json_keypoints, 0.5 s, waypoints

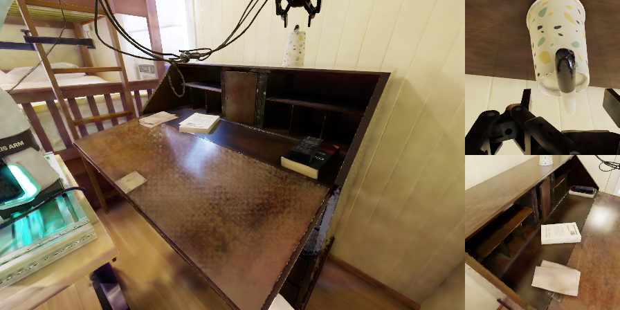R 822 -283 387, 59 16 -79, -25 97 1, 73. Camera 71 -657 294, 65 59 -47, 67 -74 1
{"arm": {"points": [751.6, -302.7, 482.0, 833.6, -328.4, 386.2, 810.4, -238.2, 387.4]}}

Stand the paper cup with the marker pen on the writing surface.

{"arm": {"points": [755.8, -300.0, 460.5, 838.8, -327.9, 366.2, 817.1, -237.4, 366.2]}}
